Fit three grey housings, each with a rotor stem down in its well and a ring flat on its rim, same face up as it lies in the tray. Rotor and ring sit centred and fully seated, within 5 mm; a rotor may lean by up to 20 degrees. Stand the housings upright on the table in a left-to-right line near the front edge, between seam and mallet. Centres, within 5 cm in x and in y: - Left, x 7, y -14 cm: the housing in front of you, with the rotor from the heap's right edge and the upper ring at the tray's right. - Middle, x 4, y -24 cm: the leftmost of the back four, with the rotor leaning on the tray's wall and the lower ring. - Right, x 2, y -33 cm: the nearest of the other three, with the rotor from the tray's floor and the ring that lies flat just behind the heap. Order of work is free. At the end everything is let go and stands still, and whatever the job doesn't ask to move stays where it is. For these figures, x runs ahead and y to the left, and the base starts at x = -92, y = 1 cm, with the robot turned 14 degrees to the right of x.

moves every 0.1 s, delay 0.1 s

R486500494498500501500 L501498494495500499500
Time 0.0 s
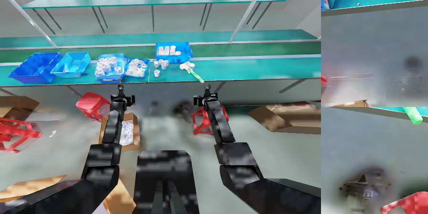C560 R573631350507555583598481504099e581605233 L435629349488554583599515505099e434606232

R473499490497500502500 L502494488490500497500
R459497487497498503500 L504485488491500496500
R456499485496498504500 L502484487491500497500
R461497485497499503500 L500486486490499496500
R462496486497499503500 L498486486490499497500
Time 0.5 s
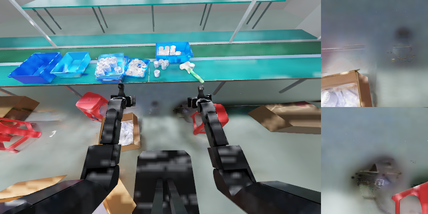C560 R562631346506560580599484505099e575607231 L438629343491570571599511502099e434606232

R460497486497498503500 L497485488491499497500
R461497486497499503500 L497485489491499497500
R461497485496499503500 L496485489491499497500
R460497485496499503500 L497483491492499497500
R461497486497499503500e487501498 L496482492492499498500
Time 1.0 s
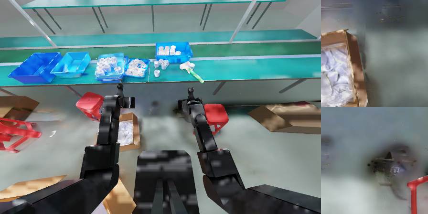C560 R543630338503567574599489507099e564608228 L440627332497587550600503501099e433606232

R461498485496498503500e491501499 L497483491491499497500
R461498485496497502500 L495486498496499499500
R463497485497499503500 L494490505
R458498484496499504500e486501500 L494494504e487496502
R460498484496499503500e491500504 L494495503e486496501
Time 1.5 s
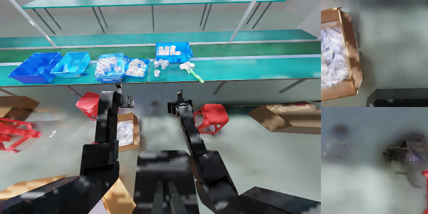C560 R525629331499572569599494508099e556609227 L441623328500592539600499501099e433605235

R462498486497497502500 L496495503
R468498489497498502500 L499496503
R474499491497499503500e496500507 L500497503
R479501491497499502500e503500510 L500497502
R483502494498498500500 L500498501e488496501
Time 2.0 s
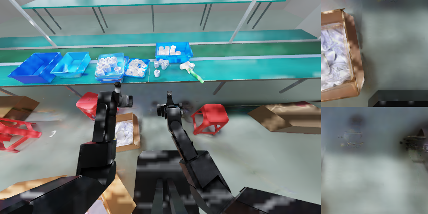C560 R511627325496576565600499508099e551609228 L440622329499592540600500501099e430604235

R486501497 Le486496501
R485501497498499500500e503500513 L497500500
R485500497e506499516
R489499501
R496502501499499499500
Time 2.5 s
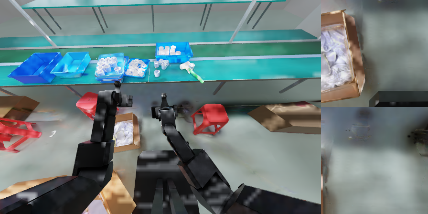C560 R503627320494578562600500510099e551608231 L439622329499591541600501501099e427603235

R495504499e508499512 Le488496501
R493502500e509499515 Le486495501
R493501501
R498503501
R500503501 L502501500
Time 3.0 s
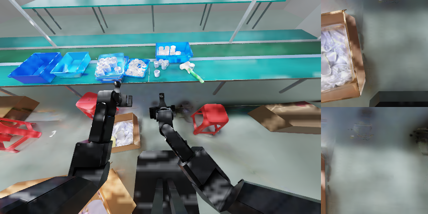C560 R500627319493578562600501510099e552608235 L439622329499591540600501501099e424602236

R501503502 L502500500
R501503502 L502500500
R501502502
R501502502
R501501502
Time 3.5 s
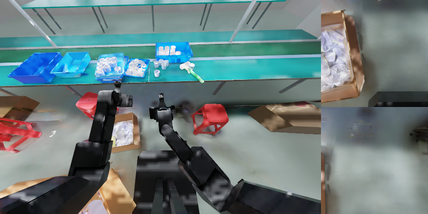C560 R500628319494579561599500510099e552608235 L440622329499591541600500501099e424602236

R501501502
hold
hold
hold
hold
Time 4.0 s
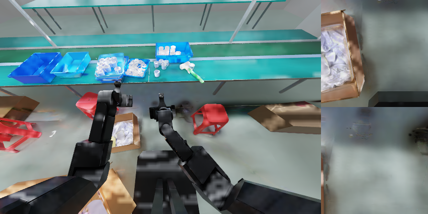C560 R500628320494579561599500510099e553608236 L439622329499591541600500501099e424602236

B505500501
B510500501
B515499500
B519499500
B520499500
B520498500
B520498500
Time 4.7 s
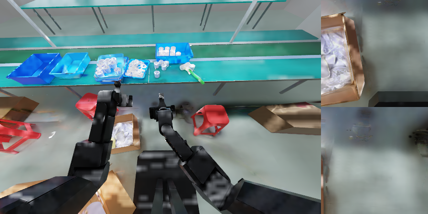C560 R500629321494579561599500510099e553609237 L439623330499591541600501501099e424603237

B520498500
B520498500
B520498500
B520498500
B520498500
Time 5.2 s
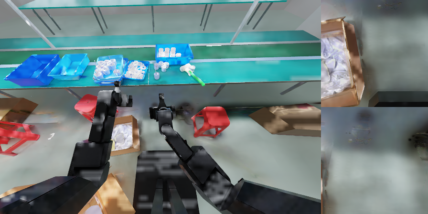C559 R493630321493579561599500511099e547611237 L433624330499591541600501502099e418604236

B520498500
B521498500
B521498500
B521498500
B521498500
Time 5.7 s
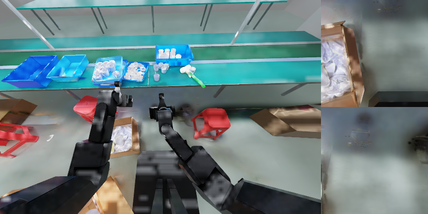C560 R499628319494579561599500510099e551608235 L438622329499591541600501501099e422602236

B520498500
B520498500
B520498500
B520498500
B520498500
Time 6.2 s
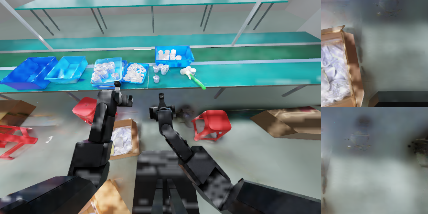C561 R503630318493579561599500511099e556610234 L442624327499591541600501502099e427604234

B520498500
B520498500
B520498500
B520498500
B521498500
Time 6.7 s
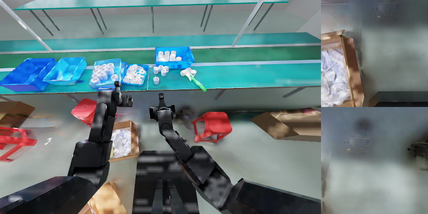C559 R503632322494579561600500510099e556612237 L443626332499591541600501501099e427606238

B521498500
B521498500
B521498500
B520498500
B520498500
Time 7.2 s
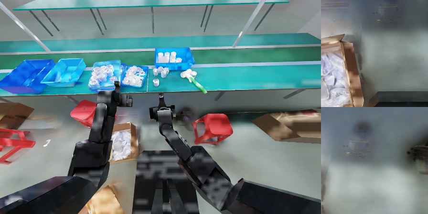C560 R500631323494579561600500509099e552612239 L439625333499591541600501500099e423605240

B520498500
B520498500
B520498500
B520498500
B520498500
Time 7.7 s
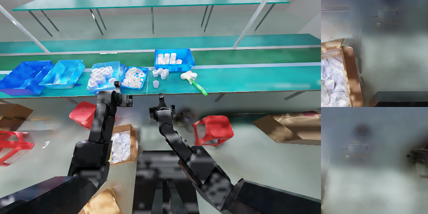C560 R501631321493579561599500511099e555612237 L440625330499591541600501502099e426605236

B520498500
B520498500
B520498500
B521498500
B521498500
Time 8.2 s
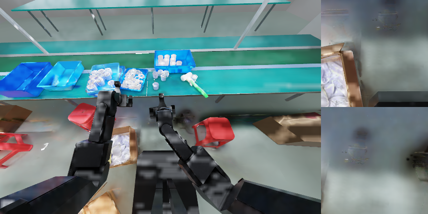C560 R499628321495579561600500509099e550608236 L438622332500591541600501500099e421602239

B521498500
B521498500
B520498500
B520498500
B520498500
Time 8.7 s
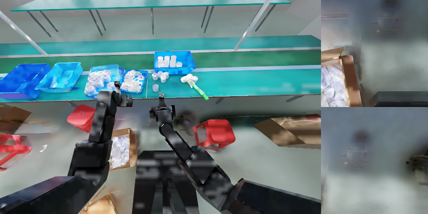C561 R502631317493579561599500511099e556611233 L441624325499591541600501502099e427605232

B520498500
B520498500
B520498500
B520498500
B520498500
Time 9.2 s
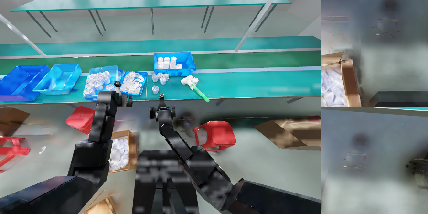C560 R503631321494579561599500510099e556611237 L442625331499591541600501501099e427605237

B520498500
B521498500
B521498500
B521498500
B520498500
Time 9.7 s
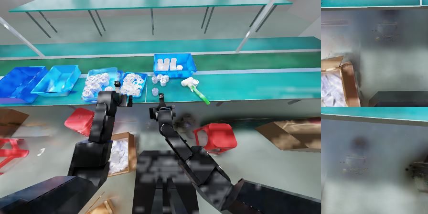C560 R500627316493579561599500511099e553607232 L439621325499591541600501502099e424601232

B520498500
B520498500
B520498500
B520498500
B520498500
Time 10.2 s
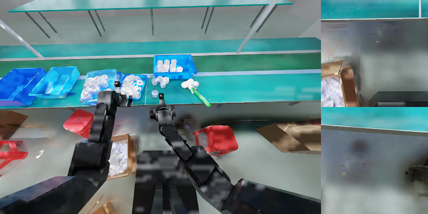C560 R499629320494579561599500511099e552609236 L439622329499591541600501502099e423603236

B520498500
B521498500
B521498500
B521498500
B520498500
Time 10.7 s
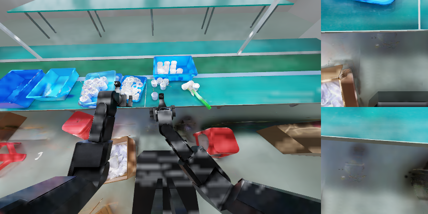C559 R501627321494579561599500510099e554608237 L440621331499591541600501501099e425602238

B520498500
B520498500
B520498500
B520498500
B520498500
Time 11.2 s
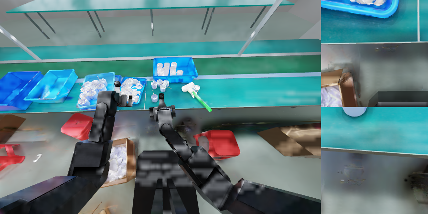C560 R498631320494579561599500510099e551611236 L438625330499591541600501501099e422605237

B520498500
B521498500
B521498500
B521498500
B520498500
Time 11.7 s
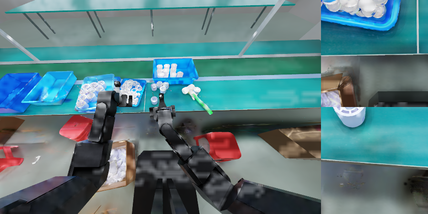C559 R500629321494579561599500511099e553609237 L440623330499591541600501502099e424603236

B520498500
B520498500
B520498500
B520498500
B520498500
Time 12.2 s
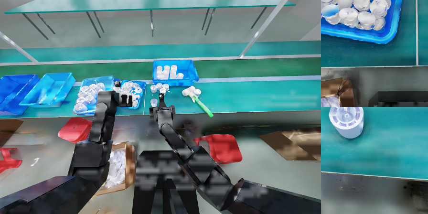C560 R504627324494579561599500511099e558607240 L444621333499591541600501502099e429601239

B520498500
B520498500
B521498500
B521498500
B521498500
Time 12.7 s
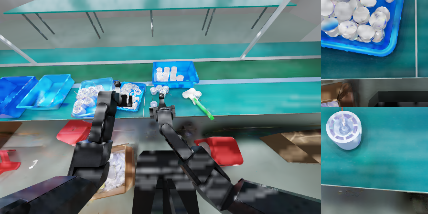C560 R500628318494579561599500511099e553608234 L439621328499591541600501502099e424602234

B521498500
B520498500
B520498500
B520498500
B520498500
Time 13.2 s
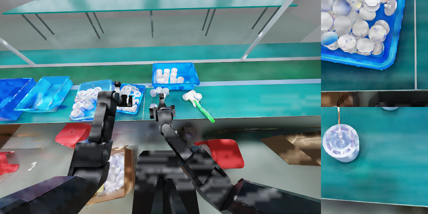C559 R500627321493579561599500511099e553608237 L439621330499591541600501502099e424601236

B520498500
B520498500
B520498500
B520498500
B520498500
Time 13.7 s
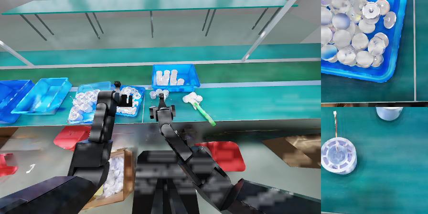C560 R501629322494579561600500510099e554609237 L441622331499591541600501501099e425603238

B521498500
B521498500
B521498500
B520498500
B520498500
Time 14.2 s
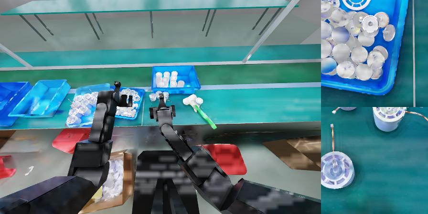C560 R499631319494579561599500510099e552612235 L438625329499591541600501501099e423605235

B520498500
B520498500
B520498500
B520498500
B520498500
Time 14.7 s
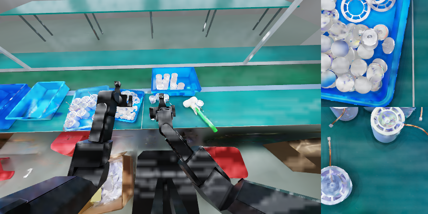C560 R496627316494579561599500510099e549608232 L435621326499591541600501501099e420601232

B520498500
B521498500
B521498500
B521498500
B521498500
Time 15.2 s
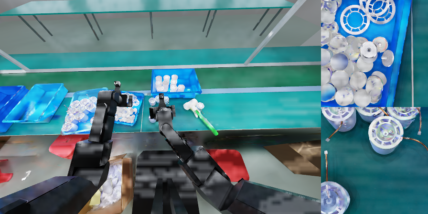C560 R498628322495579561600500509099e550608237 L437622332500591541600501500099e421602239

B520498500
B520498500
B515498500
B510498500
B506499500
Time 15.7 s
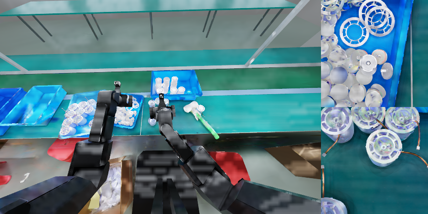C560 R504629317494579561599500511099e557610233 L443623326499591541600501502099e428603233

hold
hold
hold
hold
R502511509498496501485 L499516500497504500460
R504522517497492501485 L497531499494507500460
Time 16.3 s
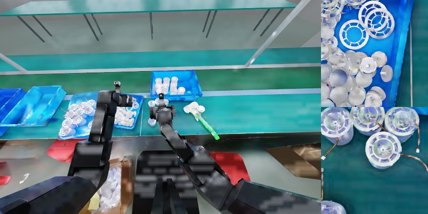C560 R499628322492579561599501512095e554608239 L441621332500591541600500500092e424602239

R514528526498492497493 L492543497491507501474
R516522519499496496500e522496522 L492534496492504501495
R511522517498495497485e519495522 L493533497492505502461e484492506
R504523518498491498485 L496534500493508501460e482490510
R508525520498493498492 L491538498491507503473
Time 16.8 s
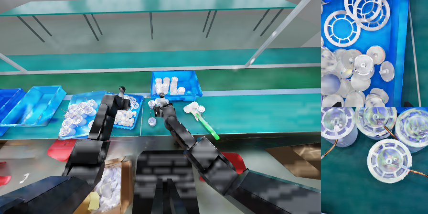C560 R501638331484581556597502525072e561606247 L440635332505594533599499487034e419600240

R509522516498495498500 L492533497492504501494
R510520513499499498500 L497527499495501500500
R507516511499502499500 L496522501
R504514508499503499500 L498519501498498501500
R500510508499503500500 L500516500
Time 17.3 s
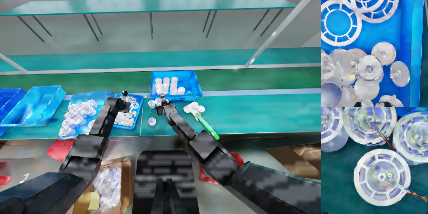C560 R503647337482582554595501530067e563605253 L438646333506596526598499483016e416598243

R496506506e497497511 L502513500e499499504
R496503507500502501500e499497511 L503512501499499500500e500499505
R498504507 L503512500
R500508504 L500511500499498500500
R499508502499501499500 L502512500
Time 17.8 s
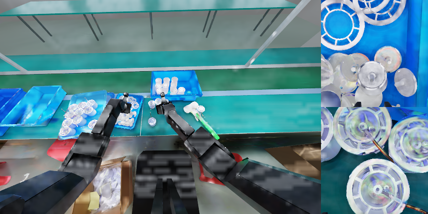C560 R503651340484582555596501526067e562604257 L437651334504596526599500485016e416597245

R498503502 L502508500
R495499502 L503506499
R495497502 L504504499
R496498502 L504504499
R496498502 L504504499
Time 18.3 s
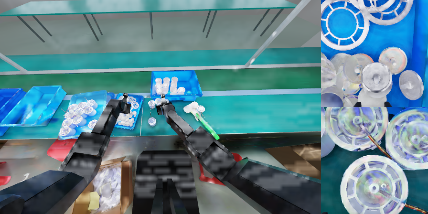C560 R503653340485583554597501525067e561603257 L436653334503597526599500486016e416597245

R496498502 L504504499
R497498502 L504503499
R498499501 L504502500
L502501500
hold
hold
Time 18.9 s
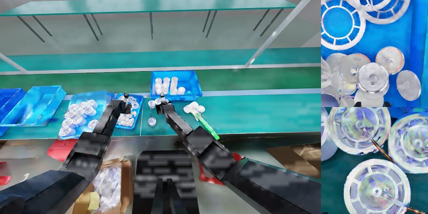C560 R502652341485582554597501525067e560603258 L437654334504597525599500486016e417597245

hold
R499506504500501500500 L501507502500499500500
R498512507500503500500 L501514503500497500500
R499511505 L501513501
R500511503499503501500 L501512499
R503510505500503501500 L499510501499499500500
R504511504498503500500e500496510 L500510501
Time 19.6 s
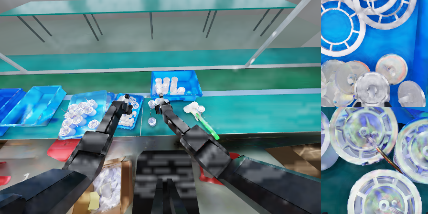C560 R501656343486581556597500523067e557603260 L437658335503597526599500489016e419598247

R502509504498503500500e500496511 L501509501499498500500
R502506506 L501509500
R504509503 L501508501
R501508500499501500500 L500506500
R500506501 L499505500500499500500
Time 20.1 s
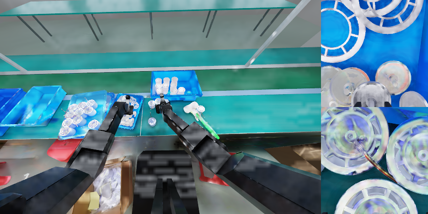C560 R502659345489582556598500520067e556601263 L437662336502597525600500491016e420598248

R499503501 L500504500
R500503501 L501504500
R501502501e503498506
Re503498505
R503500501
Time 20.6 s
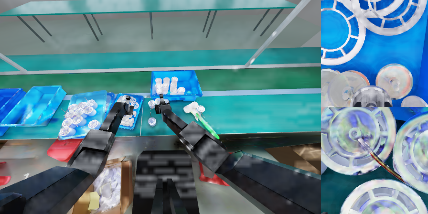C560 R500660346488582555598502519067e555601264 L438663336502597525600500491016e421598249

R505502500
R505502499
R505502499
R504502499
R502501499
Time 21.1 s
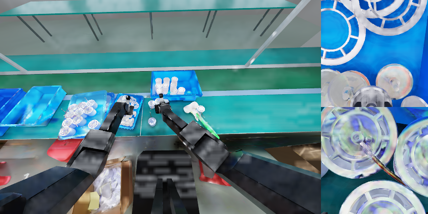C560 R500660346488582556598501519067e556601265 L438663336502597525600500491016e421598249

hold
hold
hold
R500501500500501500483 L500500500500500500484
R500501500500501500483 L500500500500500500484
R499500500500500500491
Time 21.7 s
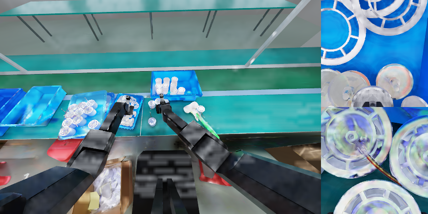C560 R501660346488582556598501519058e556601265 L438663336502597525600500491003e421598249

R498499500500500500495
R499500500500500500495
R499500500500500500495
R499495497500500500505 L500489500
R499490494 L500479500
R498486493 L502467500
R499488491 L502461498
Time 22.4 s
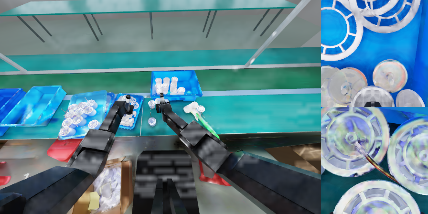C560 R501658345489583555598501518056e557601264 L439659336502597523600500491002e421598249

R500492491 L502467498
R501488487 L501479494501499491499
R502483481e515504490 L501487491499498484499
R503482477e520504487 L498491488499497483499
R505483477502497501500 L501492486499497482499
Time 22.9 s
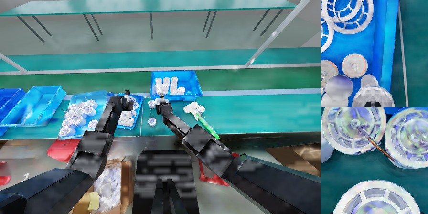C560 R502652339490583555598500517056e561602260 L446647335519595524598483491002e421599246

R509486475501496501500 L502493485499498483499
R513489473501496500500 L505493486500498482499e489498484
R519493474501495500500 L507493486499498482499e489498485
R520496474501495501500 L503495484498499485499
R523498474501495501500 L506495485499498483499
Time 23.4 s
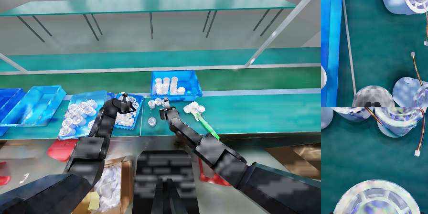C560 R509648328487582555597500523056e573604252 L453643330550583524586450493002e419600240

R522499473500494501500 L506495485499497483499
R522501474500494501500 L509496484498498482499e494499486
R523503476500494500500 L514496485498499480499e494499487
R521506477499495500500 L510500483497500484499
R519507479500496501500 L507501483497498483499
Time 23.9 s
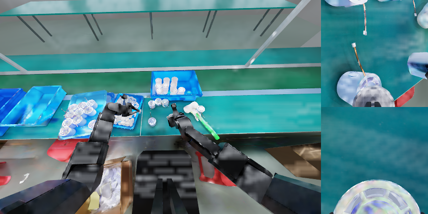C560 R520649318482582554595500531056e587602243 L461637326574563525566425494002e419600235

R512511485 L508499483497498482499
R508516491 L511499485497498481499e497500489
R504517496 L513498485497498481499e495499491
R505520496 L511503480496501484499
R504519495 L507502482497499482499
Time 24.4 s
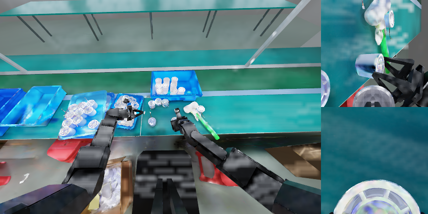C560 R525653313479581555593501535057e593600238 L469633321590534525537407496002e421601232

R502517495 L509501485497498482499
R499513496 L512500488497498481499e503502495
R498510497 L511500489497498481499e499500499
R497507497 L511508487496501492499
R498505497 L507507492497500498499
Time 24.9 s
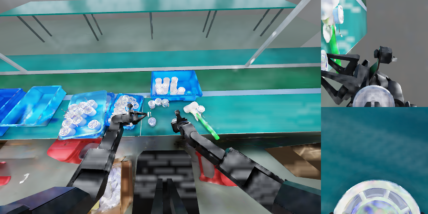C560 R526659312480582554594500535057e592601238 L477630315597501526501400498002e425603230

R498504497 L509504493
R497504497 L510502494e492497499
R497504497 L510501493e490496499
R498503498 L507501491
R499502499 L498500495
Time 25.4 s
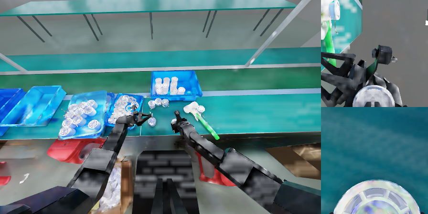C560 R526660312479582554594501535057e592601238 L483631314597499525499400501002e425603230

L500500495
L501501494
L499502494
L498502494e492497498
L497502494e492497498
